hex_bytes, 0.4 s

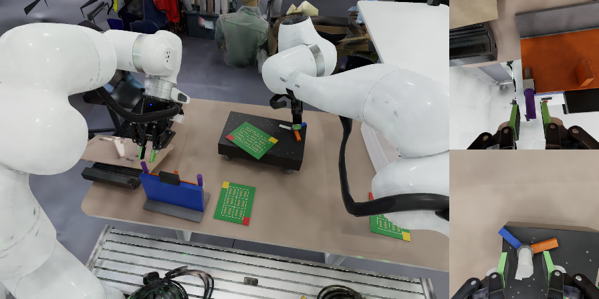R 245 659 695, 21 98 -4, -15 -1 -99, 50. L -223 634 520, -20 71 -68, 96 1 -27, 32. Camera 798, 0 76 65, 100 0 0

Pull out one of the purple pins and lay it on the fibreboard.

8008008008008008006E48048039147EB7FC7F3A24
